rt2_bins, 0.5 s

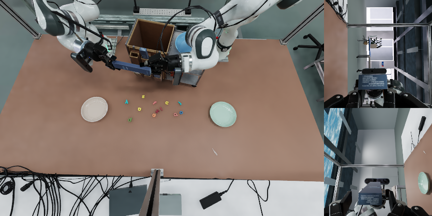R 448 -191 428, 49 87 4, 0 4 -100, 68. L 467 -67 430, 18 -98 0, 1 0 100, 33. Camera 837 26 930, -32 0 -95, -2 100 1

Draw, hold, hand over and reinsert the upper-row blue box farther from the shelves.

0 128 128 128 127 128 127 117 128 128 128 128 128 128 160
